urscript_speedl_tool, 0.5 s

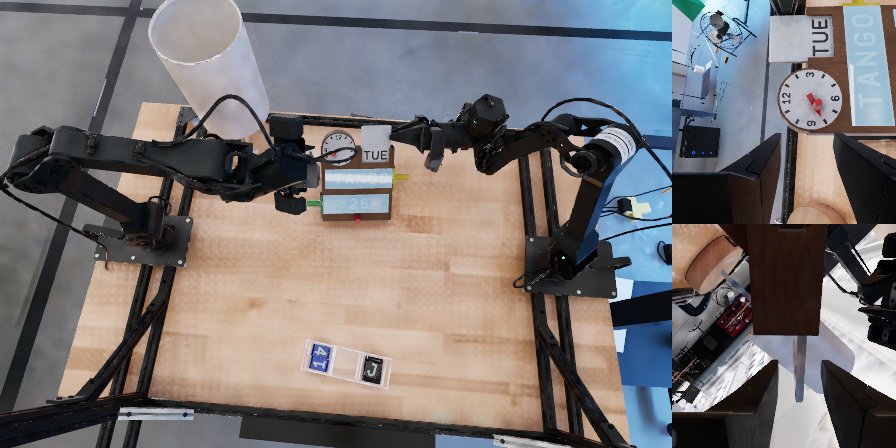R 131 728 467, -100 -1 -2, 2 -70 -72, 23. L -49 663 377, 52 60 61, 1 71 -70, 31. Camera 905, 0 94 34, 100 0 0

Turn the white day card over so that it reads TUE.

speedl(in_tool([-0.021, 0.024, -0.093, 0.01, 0.00, 0.00]), a=5) # right
rq_move(180) # right
speedl(in_tool([0.000, 0.000, -0.001, 0.00, 0.01, 0.01]), a=5) # left
rq_move(154) # left
